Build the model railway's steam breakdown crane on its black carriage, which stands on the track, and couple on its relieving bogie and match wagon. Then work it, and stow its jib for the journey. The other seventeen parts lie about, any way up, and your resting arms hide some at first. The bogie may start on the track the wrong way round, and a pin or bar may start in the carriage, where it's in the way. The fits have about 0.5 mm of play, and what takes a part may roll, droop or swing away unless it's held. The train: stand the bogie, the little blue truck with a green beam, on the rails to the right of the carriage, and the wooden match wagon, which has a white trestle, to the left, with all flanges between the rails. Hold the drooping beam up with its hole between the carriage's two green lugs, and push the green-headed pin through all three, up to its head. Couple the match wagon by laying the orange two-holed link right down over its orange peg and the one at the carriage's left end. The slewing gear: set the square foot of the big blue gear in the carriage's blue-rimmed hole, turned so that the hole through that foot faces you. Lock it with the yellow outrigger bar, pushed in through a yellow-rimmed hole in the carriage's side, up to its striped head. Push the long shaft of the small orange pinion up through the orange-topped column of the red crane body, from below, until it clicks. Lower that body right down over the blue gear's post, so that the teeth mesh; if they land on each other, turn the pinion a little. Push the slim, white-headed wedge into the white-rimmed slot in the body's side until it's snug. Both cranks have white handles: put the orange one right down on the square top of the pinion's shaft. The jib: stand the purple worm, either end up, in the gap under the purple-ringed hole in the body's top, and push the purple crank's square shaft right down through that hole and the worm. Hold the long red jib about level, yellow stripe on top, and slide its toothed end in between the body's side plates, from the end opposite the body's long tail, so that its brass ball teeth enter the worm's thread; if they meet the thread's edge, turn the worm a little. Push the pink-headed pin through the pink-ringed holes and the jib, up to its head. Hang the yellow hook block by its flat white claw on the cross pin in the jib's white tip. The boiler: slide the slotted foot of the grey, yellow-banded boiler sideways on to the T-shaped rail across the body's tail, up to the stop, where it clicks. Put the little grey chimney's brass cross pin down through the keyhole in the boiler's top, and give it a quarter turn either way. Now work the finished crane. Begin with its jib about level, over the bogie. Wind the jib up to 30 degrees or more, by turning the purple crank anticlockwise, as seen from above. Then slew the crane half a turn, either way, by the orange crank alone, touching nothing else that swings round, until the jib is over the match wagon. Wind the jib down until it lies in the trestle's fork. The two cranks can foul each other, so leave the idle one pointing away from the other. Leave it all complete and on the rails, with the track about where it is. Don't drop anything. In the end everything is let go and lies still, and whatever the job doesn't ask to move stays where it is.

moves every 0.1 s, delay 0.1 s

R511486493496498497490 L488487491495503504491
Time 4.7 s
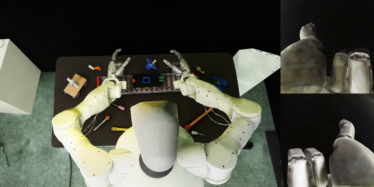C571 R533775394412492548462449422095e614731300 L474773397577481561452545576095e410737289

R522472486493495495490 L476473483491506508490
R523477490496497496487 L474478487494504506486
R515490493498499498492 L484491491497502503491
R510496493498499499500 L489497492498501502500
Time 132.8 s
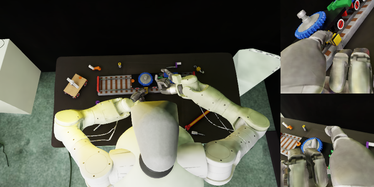C571 R521776372448511585567443548032e619738291 L502812357573499569517597483017e413738291

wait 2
L500499499500500500513
L500498498500500500513
L500498495500500500506
L499500493
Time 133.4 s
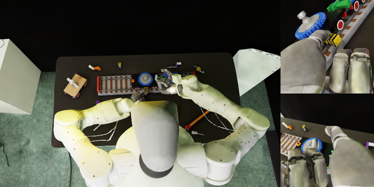C571 R521776372448511585567443548032e619738291 L502811356573499569518597483025e412738291

L499501493
L500500494
L500500496
L500501496500500501496
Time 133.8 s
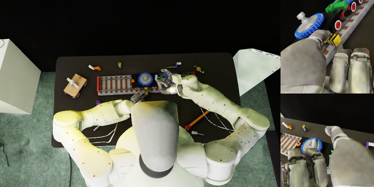C571 R521776372448511585567443548032e619738291 L503811354573499569518597483025e412738290

L500501496
L500501495
L500501495
L500501496501499500500
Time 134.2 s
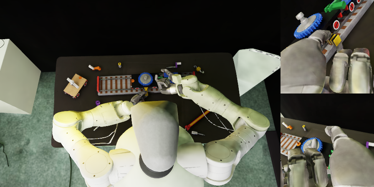C571 R521776372448511585567443548032e619738291 L503811352573499569517597483023e411738290

L500500496
L500500496
L499501498
L500501500500500501479
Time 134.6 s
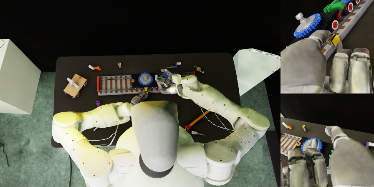C571 R521776372448511585567443548032e619738291 L503811351572498569517597484023e411738289

L501501502501499502479
L502500503501499501486
L501500503501499501486
L501501503501499501486
